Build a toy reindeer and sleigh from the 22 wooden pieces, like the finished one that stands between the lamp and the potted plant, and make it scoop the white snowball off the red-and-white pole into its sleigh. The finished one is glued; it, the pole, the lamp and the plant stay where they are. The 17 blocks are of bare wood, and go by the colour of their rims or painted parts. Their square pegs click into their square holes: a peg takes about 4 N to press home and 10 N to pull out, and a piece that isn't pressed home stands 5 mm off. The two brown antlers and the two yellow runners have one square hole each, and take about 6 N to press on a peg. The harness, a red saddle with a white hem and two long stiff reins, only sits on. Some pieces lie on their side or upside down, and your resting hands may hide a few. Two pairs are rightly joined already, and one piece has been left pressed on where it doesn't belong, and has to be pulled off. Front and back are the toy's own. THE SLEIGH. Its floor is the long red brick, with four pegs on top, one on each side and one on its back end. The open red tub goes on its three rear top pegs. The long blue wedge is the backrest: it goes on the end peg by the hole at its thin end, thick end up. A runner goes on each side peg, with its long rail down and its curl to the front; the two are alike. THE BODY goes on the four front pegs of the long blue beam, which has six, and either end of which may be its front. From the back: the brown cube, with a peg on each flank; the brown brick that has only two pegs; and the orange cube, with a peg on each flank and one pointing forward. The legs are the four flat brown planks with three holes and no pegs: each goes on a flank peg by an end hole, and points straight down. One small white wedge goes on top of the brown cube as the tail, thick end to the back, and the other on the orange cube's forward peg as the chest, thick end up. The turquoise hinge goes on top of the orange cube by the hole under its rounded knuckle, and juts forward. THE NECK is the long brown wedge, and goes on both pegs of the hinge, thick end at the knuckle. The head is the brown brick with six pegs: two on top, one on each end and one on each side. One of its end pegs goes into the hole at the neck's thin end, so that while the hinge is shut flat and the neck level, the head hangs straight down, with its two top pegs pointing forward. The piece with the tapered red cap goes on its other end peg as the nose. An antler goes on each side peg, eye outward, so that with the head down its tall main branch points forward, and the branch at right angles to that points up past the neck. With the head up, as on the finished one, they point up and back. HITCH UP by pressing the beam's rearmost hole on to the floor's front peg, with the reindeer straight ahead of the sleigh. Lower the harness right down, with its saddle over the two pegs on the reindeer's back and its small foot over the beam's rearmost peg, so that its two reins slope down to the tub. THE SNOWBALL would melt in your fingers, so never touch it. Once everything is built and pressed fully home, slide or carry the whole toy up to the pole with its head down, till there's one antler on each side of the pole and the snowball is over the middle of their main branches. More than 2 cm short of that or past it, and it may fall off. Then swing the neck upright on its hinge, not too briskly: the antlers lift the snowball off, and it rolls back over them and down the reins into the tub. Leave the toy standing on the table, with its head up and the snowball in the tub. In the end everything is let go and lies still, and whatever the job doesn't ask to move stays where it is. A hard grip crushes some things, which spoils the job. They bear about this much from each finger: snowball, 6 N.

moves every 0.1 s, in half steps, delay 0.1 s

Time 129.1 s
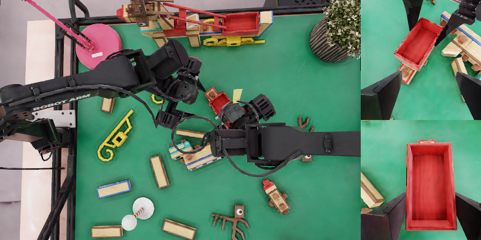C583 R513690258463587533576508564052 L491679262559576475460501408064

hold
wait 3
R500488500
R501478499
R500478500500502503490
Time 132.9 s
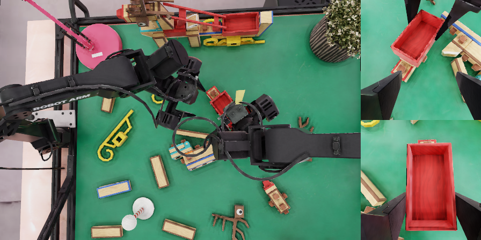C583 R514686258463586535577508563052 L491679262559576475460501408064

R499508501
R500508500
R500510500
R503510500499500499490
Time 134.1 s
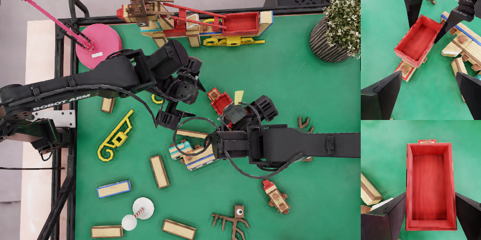C583 R515690258464587534577507563052 L491679262559576475460501408064

R503514497497498497490
R506516497497498494490
R500500500500500500490
R500500500
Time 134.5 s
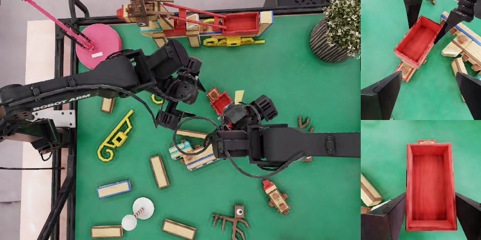C583 R515690258463587534577508563052 L491679262559576475460501408064

R504504498
R504502498
R504502498
R499494501501500501490
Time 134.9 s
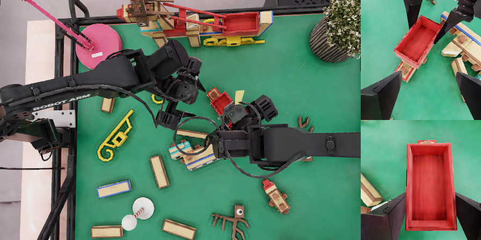C583 R515690258463586534577508563052 L491679262559576475460501408064

R493484504504500504490
R494488503
R497492503
hold
hold
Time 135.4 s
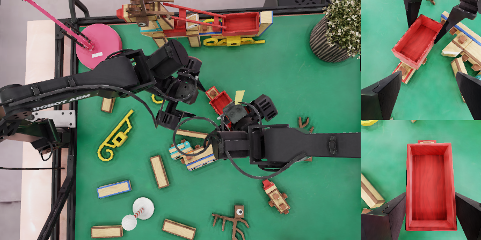C583 R514688258462585535577508563052 L491679262559576475460501408064

R500500500499500499490
R500500500497502497490
R501502499
R504506498496500502490
R506510497
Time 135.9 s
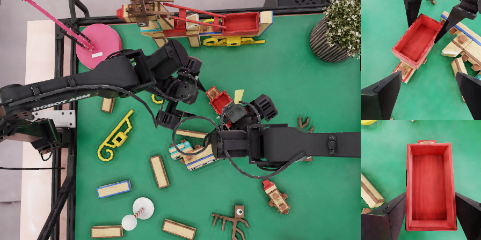C583 R514689258463586535577508563052 L491679262559576475460501408064

R503510497500500497490
R500508497503500491490
R500508497501500490490
R499508499497500494490
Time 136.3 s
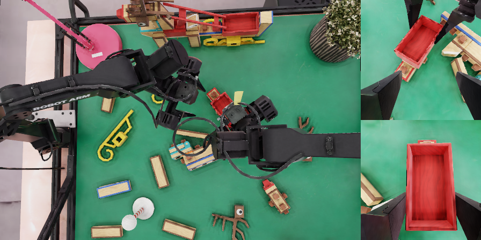C583 R514690258464587534577507563052 L491679262559576475460501408064

R501510501493500496490
R503512500491500497490
R504514498493500499490
R507514498499500499490
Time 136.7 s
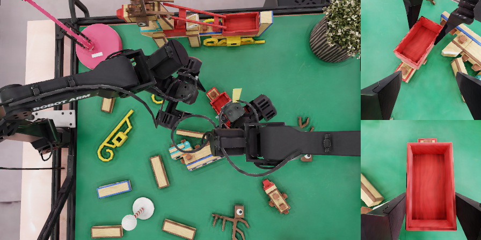C583 R514690258465588532578509563052 L491679262559576475460501408064

R507518496503498497490
R507520496501498493490
R510520495497500492490
R500500500500500500490
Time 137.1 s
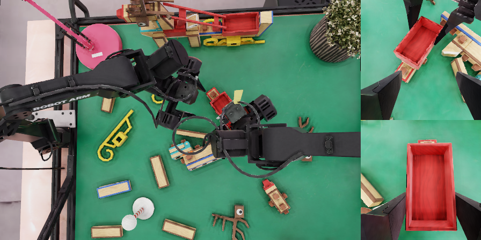C583 R514690258464587534577508563052 L491679262559576475460501408064

hold
R503506497
R504504498
R504502498
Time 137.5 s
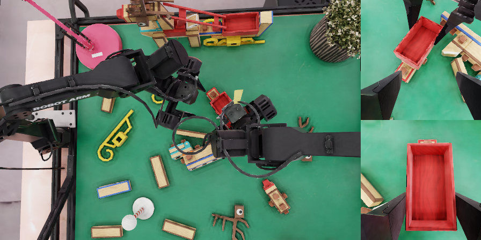C583 R514690258463587534577508563052 L491679262559576475460501408064

R503504497
R499492501500500500490
R495480506504502504490
R494486503
R497492500
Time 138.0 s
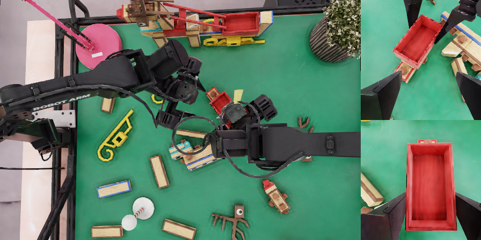C583 R514689258463586534577508563052 L491679262559576475460501408064

hold
hold
hold
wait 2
R500502500
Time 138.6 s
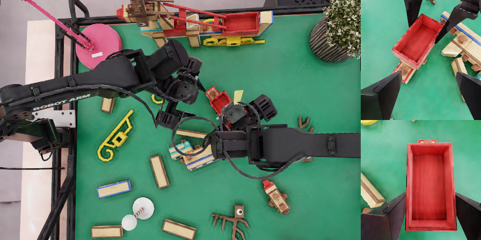C583 R514688258463586535577508563052 L491679262559576475460501408064

R500504500496500502490
R504506498495500506490
R506508497499500501490
R503508497504500496490
R498508496504500490490
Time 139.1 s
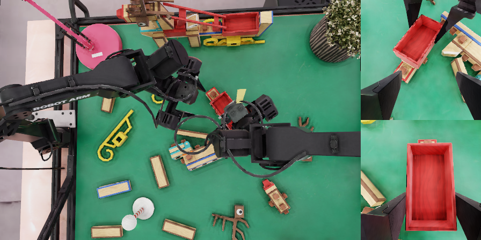C583 R514689258462586534577510563052 L491679262559576475460501408064

R498508496501500487490
R499508499495500490490
R500508503490500496490
R503512503490500502490
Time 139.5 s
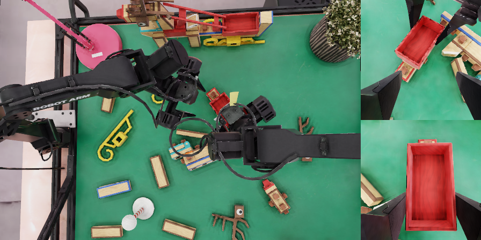C583 R514690257467588534578505563052 L491679262559576475460501408064

R506514500493498502490
R506514497500498500490
R507516496507500498490
R507518493508500497490
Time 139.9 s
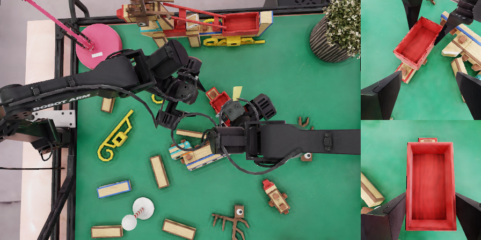C583 R514690258464588532577509563052 L491679262559576475460501408064

R510520493507498496490
R510520495498498493490
R510520495490498490490
R504512498491500495490
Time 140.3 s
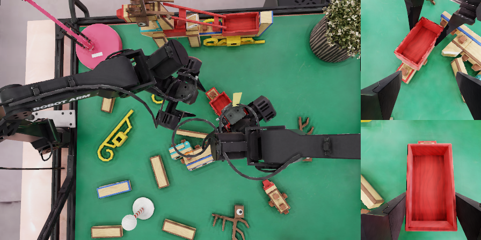C583 R514690258463586535577507563052 L491679262559576475460501408064

R503504500499500499490
R501500501503500500490
R501498501
hold
